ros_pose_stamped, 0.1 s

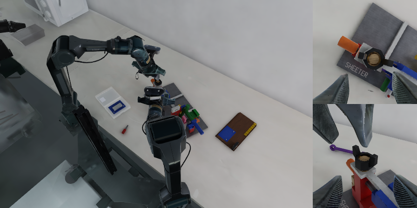R 310 50 154, 77 58 -26, 61 -79 2, 59. L 345 111 188, 34 -5 -94, 21 -97 13, 51. Camera -153 -356 907, 44 39 -81, 67 -75 0
right_pose: {position: {x: 0.3104, y: 0.0499, z: 0.1545}, orientation: {x: -0.751, y: -0.260, z: -0.577, w: 0.189}}
right_gripper: {position: 0.0588}
left_pose: {position: {x: 0.3450, y: 0.1113, z: 0.1880}, orientation: {x: 0.978, y: 0.116, z: 0.168, w: 0.045}}
left_gripper: {position: 0.0506}

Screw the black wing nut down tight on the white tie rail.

right_gripper: {position: 0.0598}
left_pose: {position: {x: 0.3463, y: 0.1104, z: 0.1918}, orientation: {x: 0.963, y: 0.209, z: 0.152, w: 0.069}}
left_gripper: {position: 0.0382}
